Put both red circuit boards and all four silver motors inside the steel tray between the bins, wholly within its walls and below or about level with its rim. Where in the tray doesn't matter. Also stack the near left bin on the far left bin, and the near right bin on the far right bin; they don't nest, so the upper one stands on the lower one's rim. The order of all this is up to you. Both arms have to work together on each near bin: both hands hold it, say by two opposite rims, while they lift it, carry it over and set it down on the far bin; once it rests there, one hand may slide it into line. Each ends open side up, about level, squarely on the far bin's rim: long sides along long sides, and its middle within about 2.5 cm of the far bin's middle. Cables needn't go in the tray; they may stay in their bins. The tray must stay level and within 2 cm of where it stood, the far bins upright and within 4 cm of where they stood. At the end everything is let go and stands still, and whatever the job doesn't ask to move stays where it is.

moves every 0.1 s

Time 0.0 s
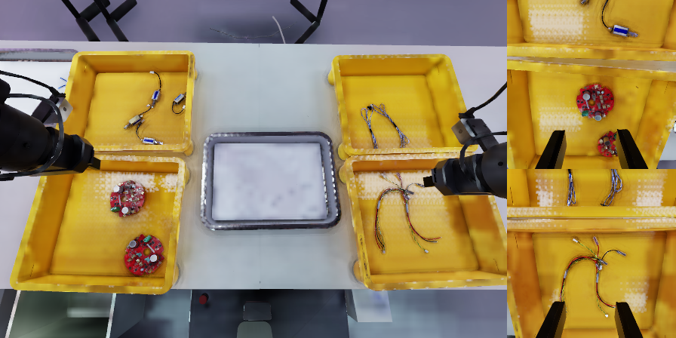C573 R595618279499599510600501502045e598574211 L411615286504600504600496505045e392564223

L500504499500495500485
L500507497500490500485
L500513495499479501491e498498494
L500517495499470501500e498498494
L499519493499464502500
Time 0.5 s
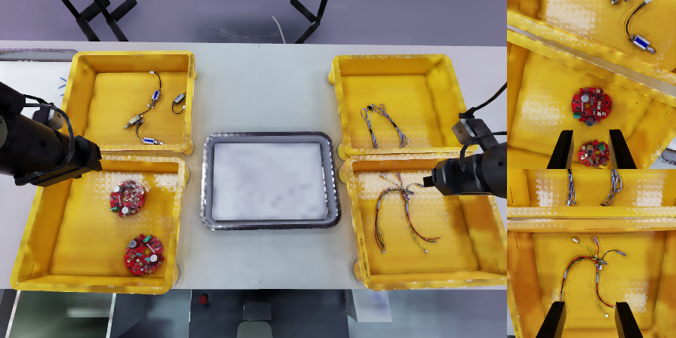C573 R595618279499599510600501502045e598574211 L411620285502600505594497535030e392565222

L500519493499458501500
L502520493498457500500e509510496
L501520494498457500500e506506498
L499520494498462501500
L502520494499466500500
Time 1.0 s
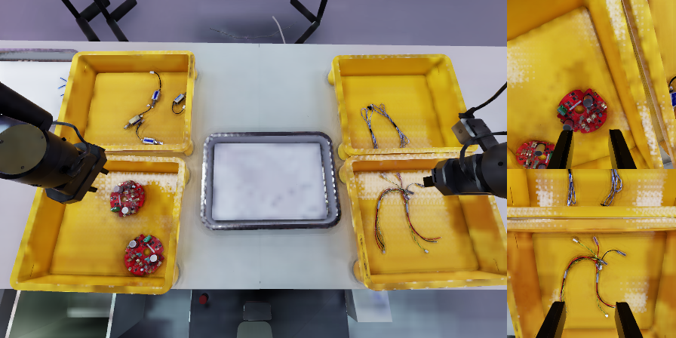C573 R595618279499599510600501502045e598574211 L411631282496600502535500594030e398571219

L502518495499479499500e503503497
L501515497499491499500e495495499
L498508497
L499503498
hold
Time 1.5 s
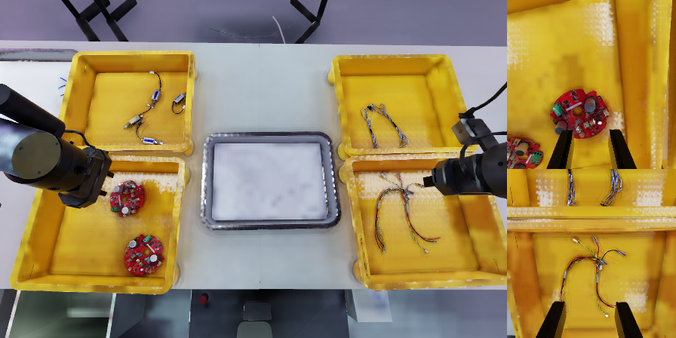C573 R595618279499599510600501502045e598574211 L411635281497600500521500598030e399572219

hold
L499508499
L498516498
L499523497500499500500
L500527498
L501522498e501501501
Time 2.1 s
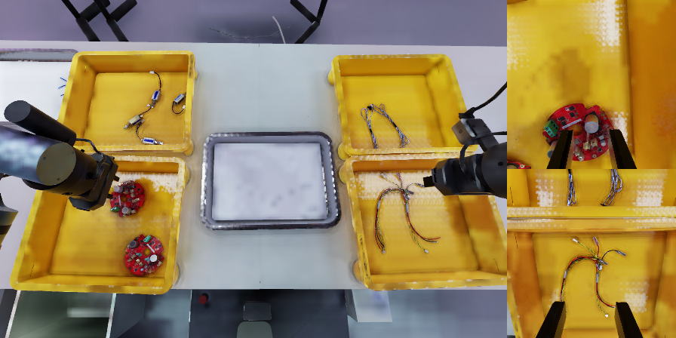C573 R595618279499599510600501502045e598574211 L410645281497600501520500598030e401574218

L501515499e500500502
L499510501
L500509500
L502506500
L502502500
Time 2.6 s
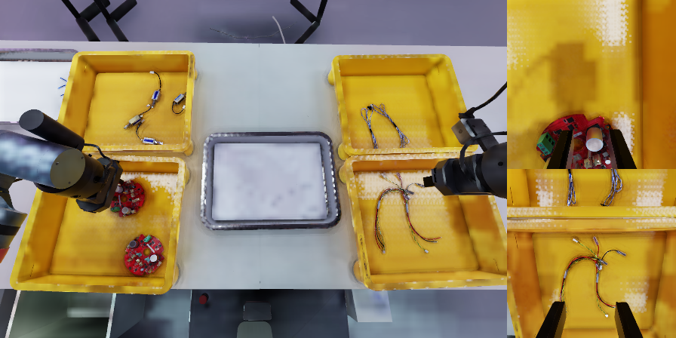C573 R595618279499599510600501502045e598574211 L410649281497600500520500598030e401574218

hold
hold
L501500501500500500469
L501500501500500500469
L501500500500500500484
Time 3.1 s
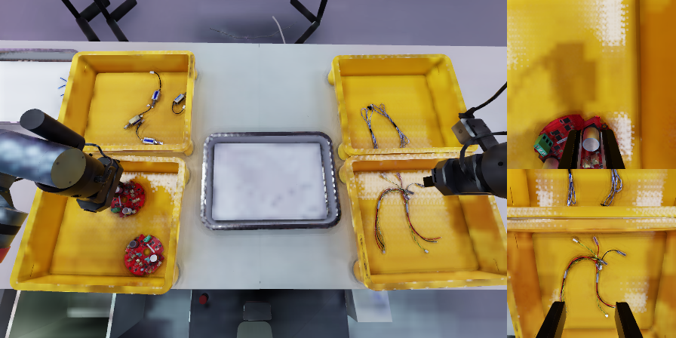C573 R595618279499599510600501502045e598574211 L410649281497600501520500598016e401574218

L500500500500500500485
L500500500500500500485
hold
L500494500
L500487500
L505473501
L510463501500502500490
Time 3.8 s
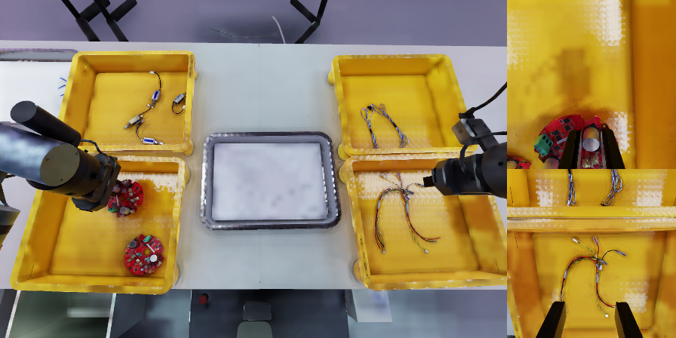C573 R595618279499599510600501502045e598574211 L413642280497600500521501598016e400573219

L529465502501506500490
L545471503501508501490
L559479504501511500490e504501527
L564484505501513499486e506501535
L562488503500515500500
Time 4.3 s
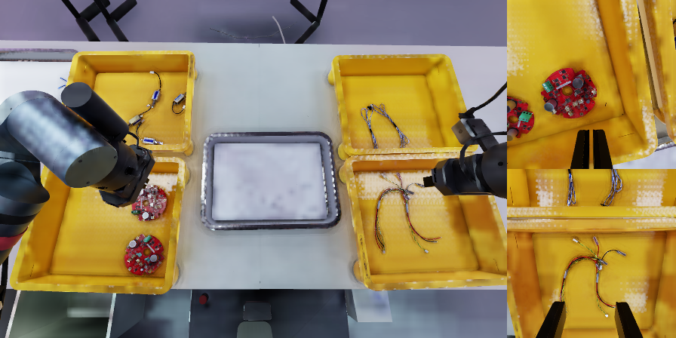C573 R595618279499599510600501502045e598574211 L438630281496600500537501593000e402574229

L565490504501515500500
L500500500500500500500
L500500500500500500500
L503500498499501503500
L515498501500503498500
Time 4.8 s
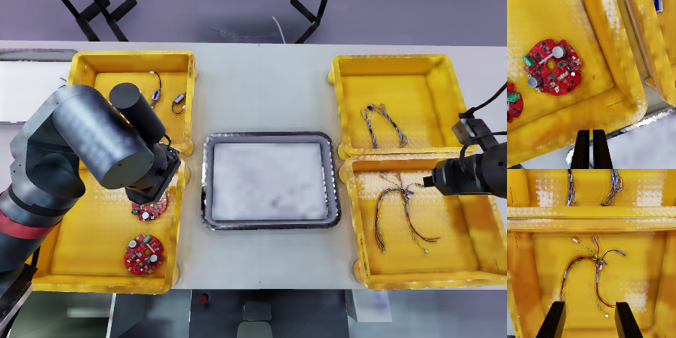C573 R595618279499599510600501502045e598574211 L449629281496600501544501590000e408576235

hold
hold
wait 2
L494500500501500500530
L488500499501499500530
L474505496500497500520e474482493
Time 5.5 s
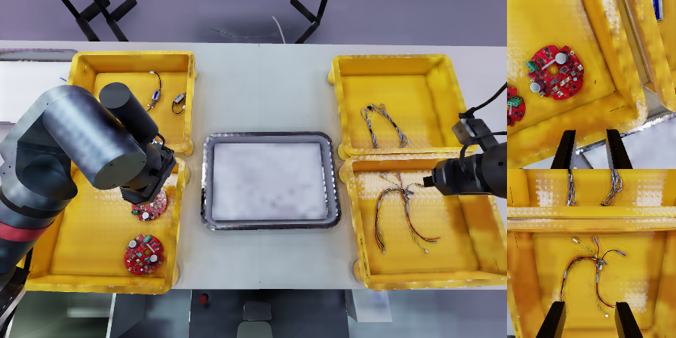C573 R595618279499599510600501502045e598574211 L445629281497600501543500590027e405575233

L463510496500495499500e466475488
L455512494499495501500
L456512493499495500500
L470511495499497500500
L482509496
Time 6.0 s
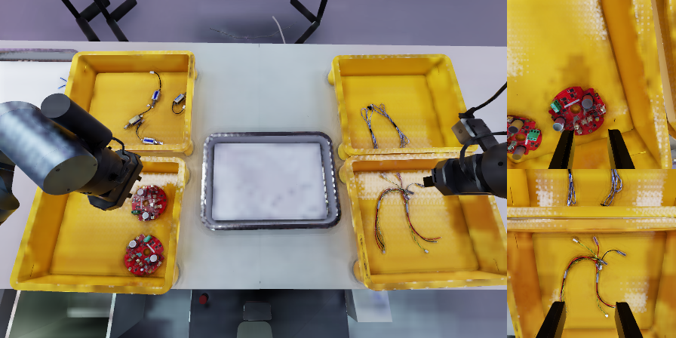C573 R595618279499599510600501502045e598574211 L428634280498600501537500593028e393566226

L494505498e494493499
L497502498e495494501
hold
hold
hold
L500508500
